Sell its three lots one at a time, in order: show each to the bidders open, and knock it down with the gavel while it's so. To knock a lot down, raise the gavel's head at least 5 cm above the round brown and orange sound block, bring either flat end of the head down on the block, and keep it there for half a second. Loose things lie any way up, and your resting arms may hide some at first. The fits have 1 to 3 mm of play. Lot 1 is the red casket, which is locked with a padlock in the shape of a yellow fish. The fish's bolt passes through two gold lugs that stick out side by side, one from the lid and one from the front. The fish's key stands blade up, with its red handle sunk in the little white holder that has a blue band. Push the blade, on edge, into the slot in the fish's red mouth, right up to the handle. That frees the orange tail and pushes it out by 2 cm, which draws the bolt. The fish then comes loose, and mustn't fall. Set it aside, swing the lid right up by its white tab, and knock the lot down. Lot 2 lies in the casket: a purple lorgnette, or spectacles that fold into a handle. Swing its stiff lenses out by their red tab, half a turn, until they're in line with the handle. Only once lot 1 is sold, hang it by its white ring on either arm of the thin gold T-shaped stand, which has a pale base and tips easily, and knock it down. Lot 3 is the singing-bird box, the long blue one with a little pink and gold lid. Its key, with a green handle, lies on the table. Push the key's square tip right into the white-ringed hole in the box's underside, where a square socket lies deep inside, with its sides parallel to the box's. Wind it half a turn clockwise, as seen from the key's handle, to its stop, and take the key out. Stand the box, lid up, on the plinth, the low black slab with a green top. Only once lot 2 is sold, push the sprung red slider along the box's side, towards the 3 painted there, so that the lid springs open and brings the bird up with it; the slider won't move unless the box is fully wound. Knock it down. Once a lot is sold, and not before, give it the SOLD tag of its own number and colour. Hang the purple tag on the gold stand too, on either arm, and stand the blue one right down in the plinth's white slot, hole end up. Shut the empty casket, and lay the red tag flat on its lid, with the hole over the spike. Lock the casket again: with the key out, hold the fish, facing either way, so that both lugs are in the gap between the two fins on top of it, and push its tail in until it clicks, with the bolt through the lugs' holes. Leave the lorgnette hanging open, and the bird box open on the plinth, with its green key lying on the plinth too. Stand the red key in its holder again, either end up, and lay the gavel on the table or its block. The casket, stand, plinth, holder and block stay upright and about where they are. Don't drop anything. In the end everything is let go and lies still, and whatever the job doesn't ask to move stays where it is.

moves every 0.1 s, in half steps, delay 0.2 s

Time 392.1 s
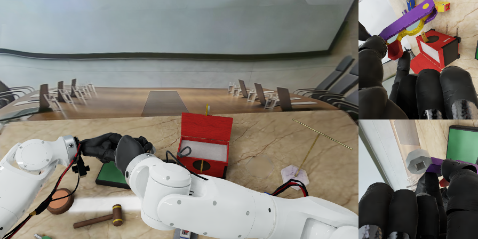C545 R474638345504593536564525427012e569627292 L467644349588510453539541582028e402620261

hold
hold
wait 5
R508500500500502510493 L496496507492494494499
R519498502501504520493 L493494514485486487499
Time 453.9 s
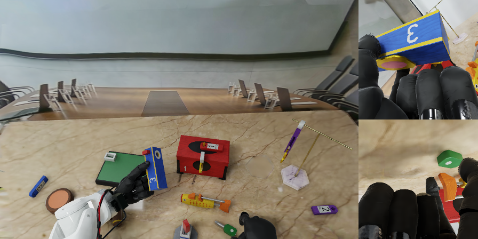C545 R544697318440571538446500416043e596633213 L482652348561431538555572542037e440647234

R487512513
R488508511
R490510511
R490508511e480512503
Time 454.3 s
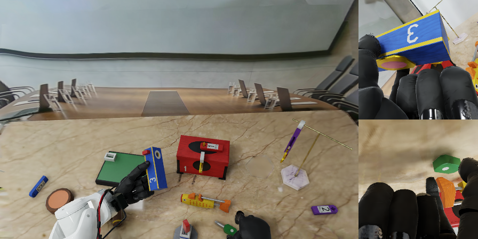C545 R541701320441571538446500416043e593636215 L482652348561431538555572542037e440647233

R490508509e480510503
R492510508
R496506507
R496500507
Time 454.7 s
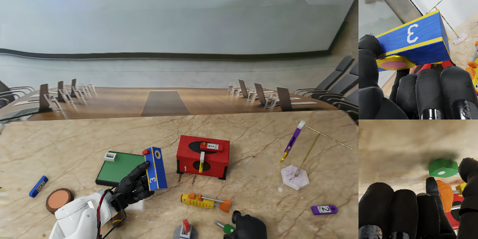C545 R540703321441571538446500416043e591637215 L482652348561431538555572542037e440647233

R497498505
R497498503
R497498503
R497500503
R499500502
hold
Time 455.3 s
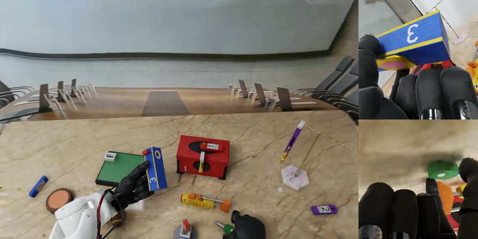C545 R539703322440571538446500416043e590637216 L482652348561431538555572542037e440647233

hold
R500500502500502500460
R500500502500502500460
R501502498498502500482
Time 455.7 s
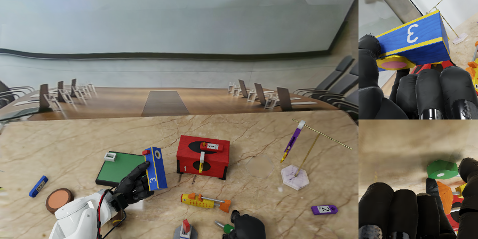C545 R539702322441570539446501416022e590637216 L482652348561431538555572542037e440647233

R501502498500500500482
R501502498500500500482
hold
hold
hold
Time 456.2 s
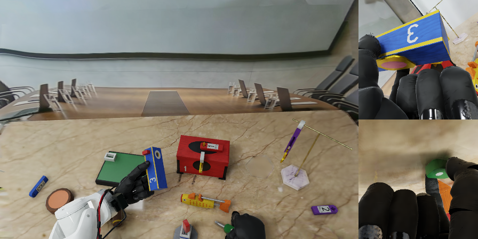C545 R539702322441571539446500416022e591637216 L482652348561431538555572542037e440647233

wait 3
R500476500
R500452500
R497430505
R497430503
R497456503
R497480503e494500493
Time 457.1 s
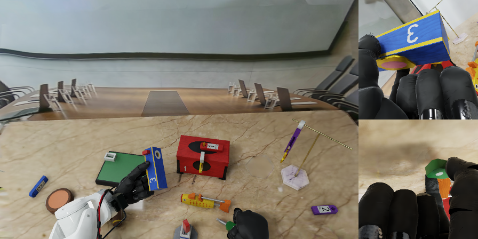C545 R540692321441571538445500416022e593635215 L482652348561431538555572542037e440647233

R499494502e490502494
R497494503
R497494505
R497494505
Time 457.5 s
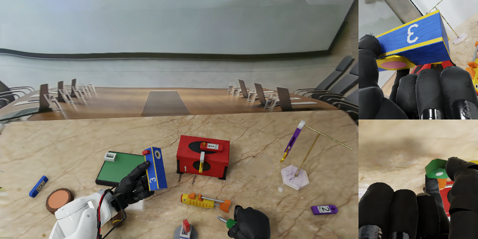C545 R540691321441571538446500416022e594635214 L482652348561431538555572542037e440647233

R497494503
R499496502
hold
hold
hold
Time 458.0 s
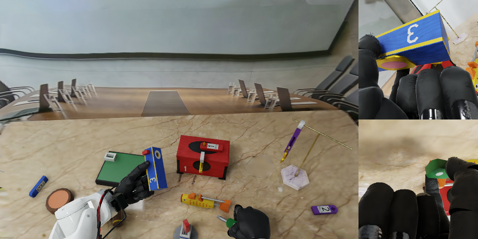C545 R539689322442570540447504416022e594635215 L482652348561431538555572542037e440647233

R485474514522490487490
R470450528545478475490
R458444530553472471490
R462448529552472469490
R462446531554472469490
R463448533554472469490e499512531
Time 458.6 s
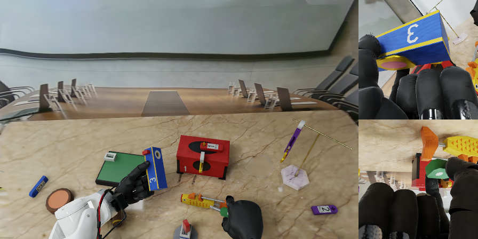C545 R532678328446565554465541416022e594636218 L482652348561431538555572542037e440647233

R463448533552474469490e498514537
R467448534553476471490
R465444535554474469490
R465446537554474469490
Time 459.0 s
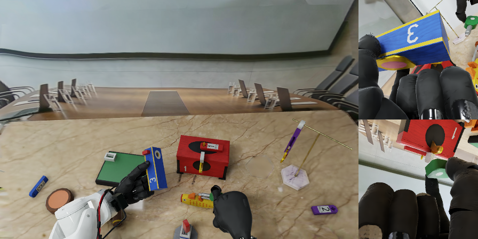C545 R523664335447550569496580440022e595639228 L482652348561431538555572542037e440647233

R465442537554472469490
R466444539554474469490
R468442540556474468490
R466442541556474468490
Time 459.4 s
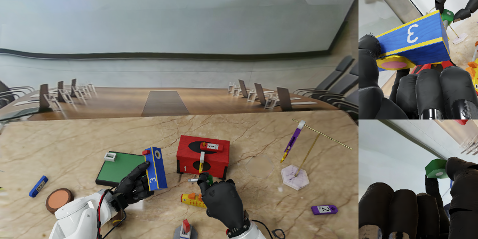C545 R515653341442533574525594477022e595640241 L482652348561431538555572542037e440647233

R466440541556474468490
R466438541554474469490
R467438543555474471490
R467436543557474470490
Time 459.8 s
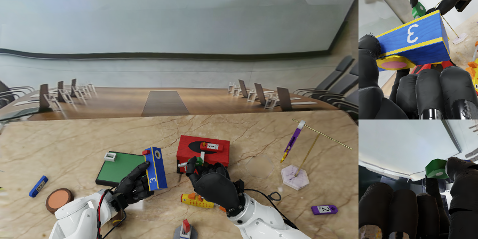C545 R508641348433518572545586521022e594638258 L482652348561431538555572542037e440647233

R480460529535486482490
R497482515511498495490
hold
hold
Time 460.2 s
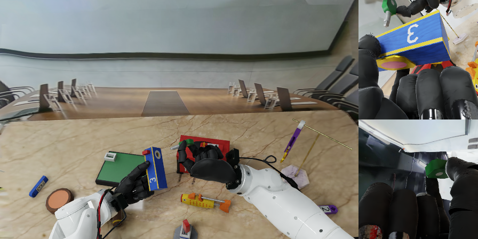C545 R504634352428511568551575542022e593636268 L482652348561431538555572542037e440647233

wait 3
R496506501
R490508500
R489506498
R489504498502498501490
R488506501
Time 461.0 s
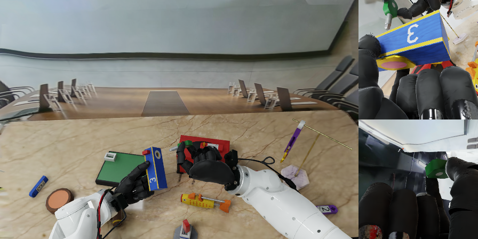C545 R503635352428511568551575542022e592636268 L482652348561431538555572542037e440647233

R488504503
R490502502
R488504501
R490502500502498501490
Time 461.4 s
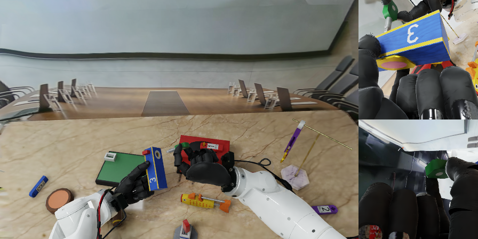C545 R501637352427510568550575543022e589637269 L482652348561431538555572542037e440647233

R490502502
R489502505
R488502503
R488502503
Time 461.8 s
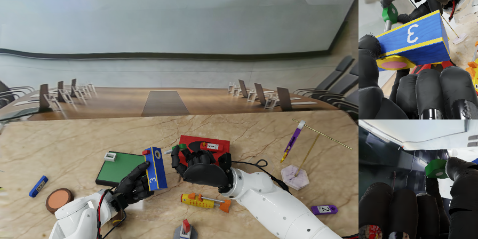C545 R499638352427509568550575543022e587637270 L482652348561431538555572542037e440647233

R488504503
R490502502
R490504502
R488504503
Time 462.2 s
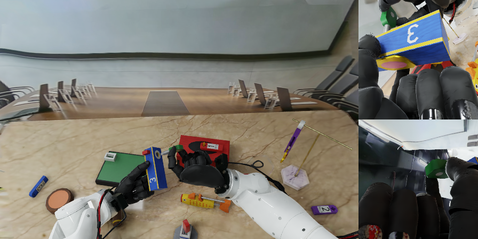C545 R497640352427509568550575543022e585638271 L482652348561431538555572542037e440647233

R488502503
R488502503
R486504503
R500500500
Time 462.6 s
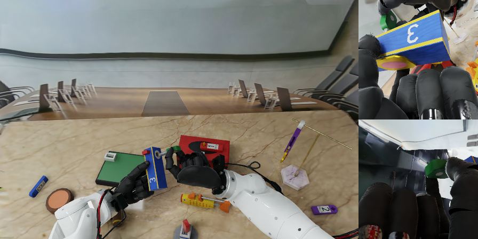C545 R495641353427509568550575543022e584638271 L482652348561431538555572542037e440647233

R500500500
hold
hold
hold
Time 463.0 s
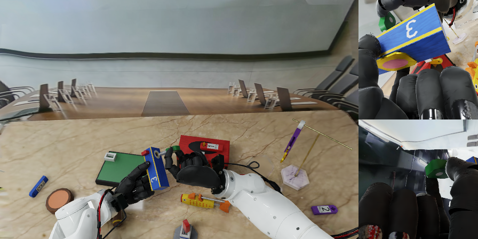C545 R495641353427509568550575544022e584638272 L482652348561431538555572542037e440647233

hold
R503494503498498499490
R509488504495496497490
R507486504493492496490
R502486508490490494490
R498486509490490494490
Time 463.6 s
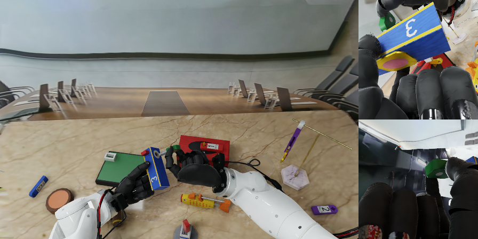C545 R496640353424514564550576542022e585637273 L482652348561431538555572542037e440647233

R500486508492490494490
R501490504497494497490
R500492502
hold
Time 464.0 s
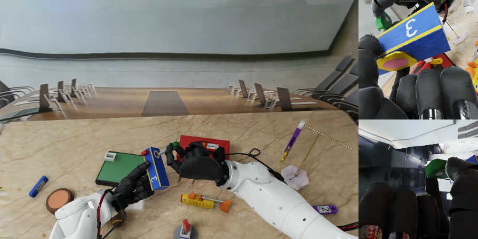C545 R495639355422520559550576541022e587635275 L482652348561431538555572542037e440647233

R500496500
R502496500
R502496500
hold
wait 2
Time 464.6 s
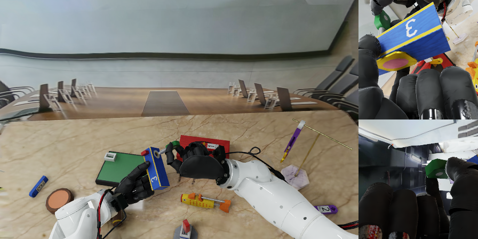C545 R495638355422520559550576541022e587635275 L482652348561431538555572542037e440647233

R497500503
R493500504500500498490
R490502502
R490504500
R487508499
R488508501
R489508498
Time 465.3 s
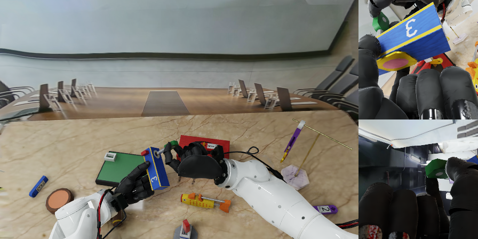C545 R493639355422520559551576541022e586635275 L482652348561431538555572542037e440647233

R489506498
R489508498
R488508501e498494511
R490508500e498494511
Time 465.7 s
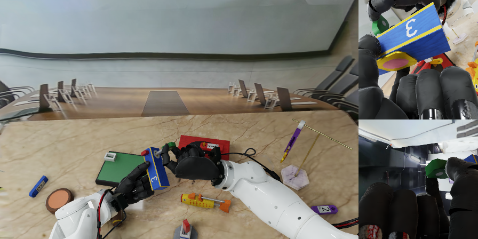C545 R491640354422520559551576541022e584635276 L482652348561431538555572542037e440647233

R490508500
R490508500
R487508499
R491506498
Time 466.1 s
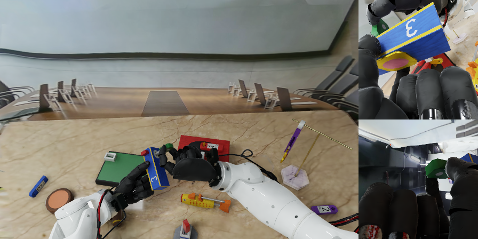C545 R490642355422520559551576541022e584635277 L482652348561431538555572542037e440647233

R500500500
hold
hold
hold
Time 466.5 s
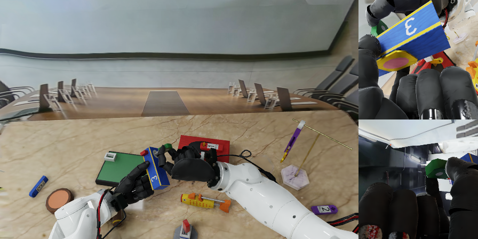C545 R490642355422520559551576541022e583635277 L482652348561431538555572542037e440647233

hold
R495496503487510505490 L495496505508496508490
R493494506474520512490 L492492510516492517490
R492496502469522516490 L490492511521490520490
R492496502466520514490 L490492511521488520490
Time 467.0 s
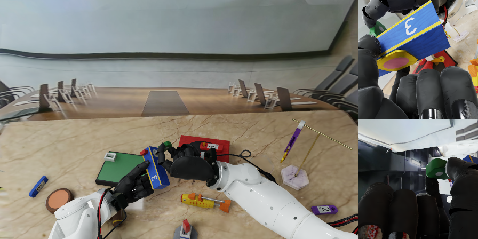C545 R489640357427523564550582527022e584637274 L481651350565432535548572550037e440647233

R492496502464516514490 L488492511519488520490
R494494501465516516490 L489490513519490520490
R492494502467516516490 L489490513521490520490
R490492502467516516490 L487488513522488522490
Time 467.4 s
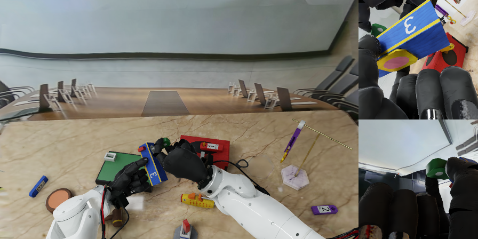C545 R488639358432532566543590500022e583640268 L479649352572437531534570563037e440647233

R490492502465514516490 L487488513519488520490
R490492502463512517490 L487488513521488520490
R491494504462508515490 L487490513521488520490
R491492504464508514490 L487488513521488520490
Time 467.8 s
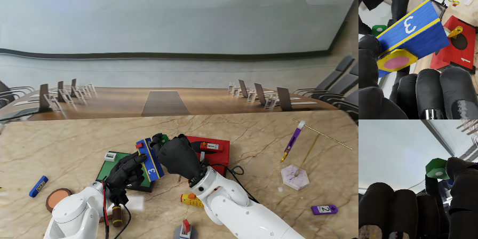C545 R487637360435541564533591476022e582642264 L477647354577443528521564574037e440646232

R491492506464506514490 L487488513521488520490
R491492506462504515490 L487488513519490520490
R492492508462504513490 L487486513519490520490
R492490508462502513490 L487484513522488522490
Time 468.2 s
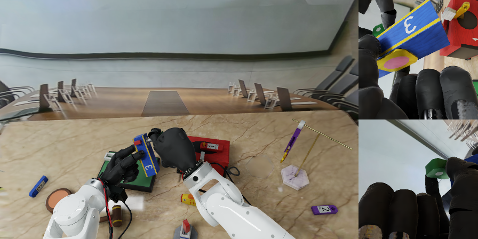C545 R485636362433550555523584450022e579643262 L475646357583450527506555584037e439646233

R492490508462500513490 L487484513521488520490
R490488511462498511490 L487484513521490520490
R489488513461496509490 L485482514523488519490
R489488513463494509490 L487482515523488519490
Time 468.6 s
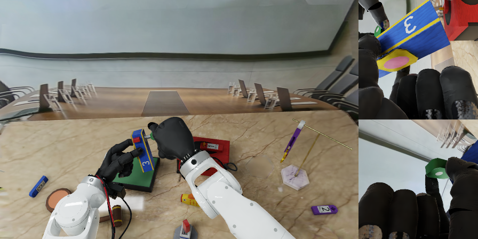C545 R483634364428559537515565426022e574644263 L472643359588461527490540591037e439646233

R491490512463492509490 L487484513521490520490
R491488514463490507490 L487482513521490520490
R489488515464490504490 L487480515523488519490
R490488517464488504490 L487482515523488519490
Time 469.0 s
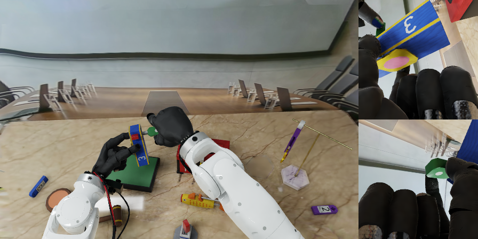C545 R481633366424562518517546413022e571642268 L470641361591469528480526595037e438646234

R490490517464486504490 L487482513521490518490
R488490517464486502490 L487482513521490518490
R488488517463484500490 L487480513521488520490
R488488517465482500490 L487480513521488520490
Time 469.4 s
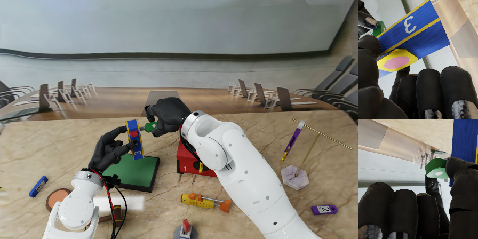C545 R479631370422562491526519405022e565637279 L467638364592478531469505595037e438646236

R488488517465480498490 L487480513523490519490
R486490518466480496490 L487482513523490519490
R491492512481488496490 L492486510513494511490
R495496505494498499490 L497492505
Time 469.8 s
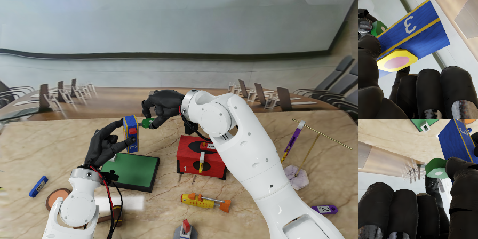C545 R477629373426559467539496408022e561630289 L464634367593486535463488592037e438646238

hold
hold
hold
hold
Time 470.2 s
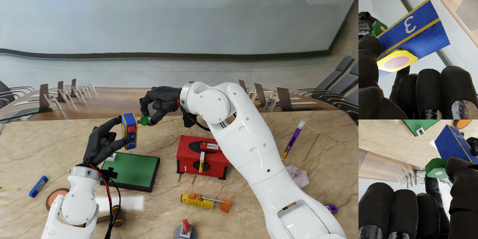C545 R476629373427557464540493408022e559626293 L464634367592487536462486592037e438646239

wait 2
R497500505489492498490 L495496503507496504490
R494498510481486496490 L489492507513492511490
R496494509487490497490 L491490506510494506490
R499496504 L495492503
L496496501
L496494501
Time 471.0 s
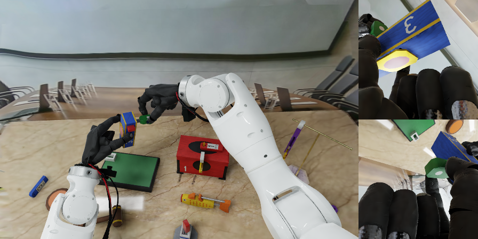C545 R476628374429555456544486411022e558623296 L463633368592489538461480590037e438646239

L496494501
L498496500
L498496500
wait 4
R507504496511508502490 L501504498494502493490
R512506491521514503490 L505508495487506489490
R519512495515512503490 L503512495488506493490
R518510500 L501510496
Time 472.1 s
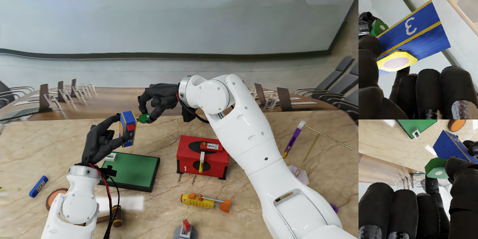C545 R477628374427558464540494408022e559625294 L463633367592485536461485591037e438646239

R529508512 L498508499
R537508516 L498510500
R546508522 L498512500
R547504524 L500512500
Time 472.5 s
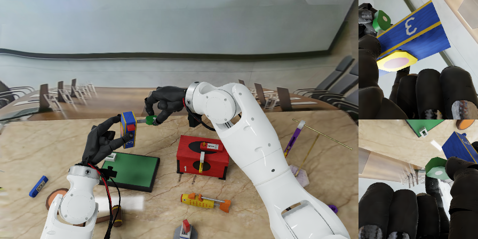C545 R483631376426558466539495408022e563628292 L463633367592485535462486592037e438646239

R531500517 L500510500
R510494508 L500508500
R498492500 L500506500
R498492500
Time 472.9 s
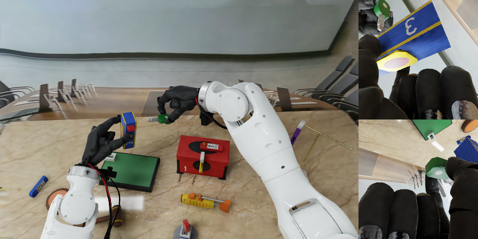C545 R488632378426558466538495408022e566627292 L463633367592485536462487592037e438646239

R498492500
R498494500
R500496500
hold
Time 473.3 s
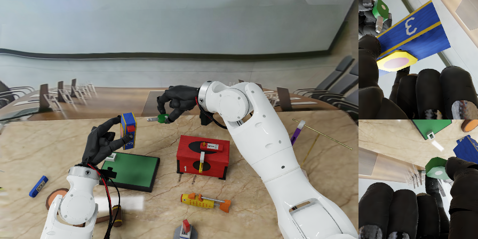C545 R488632378426558466538495408022e566627292 L463634367592486536462487592037e438646239

hold
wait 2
R483544490501504494490
R466590479504510489490
R454622463501510487490
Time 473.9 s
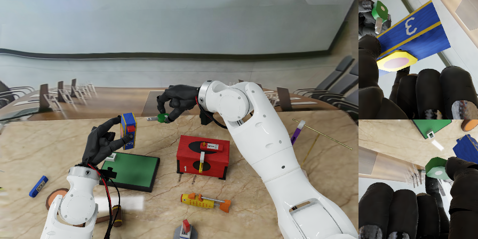C545 R487635378426561470535497406022e565630289 L463634367592486536462487592037e438646239

R454622460501510487490
R454618461501510485490
R452618460499510486490
R454620461499510488490
